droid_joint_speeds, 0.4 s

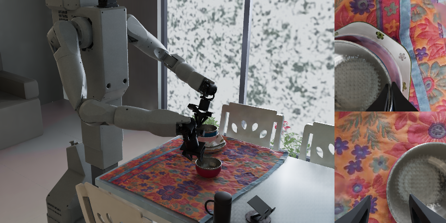R joints -38 -15 42 62 31 -13 76, 662 -15 74, -2 40 -92, 98 17 6, 47. L joints 13 52 -30 -99 -13 10 76, 478 268 107, -4 -41 -91, -98 18 -4, 5. Torso joints -215. Base. Head 0 56. Camera 1579 -1377 908, -59 73 -34, 78 63 0

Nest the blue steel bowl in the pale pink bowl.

[0.00, 0.05, 0.01, -0.09, 0.02, 0.04, -0.05, 1.00, -0.01, -0.02, -0.03, 0.05, -0.02, -0.03, -0.03, 1.00, 0.000, 0.000, 0.000, 0.000, 0.00, 0.00]
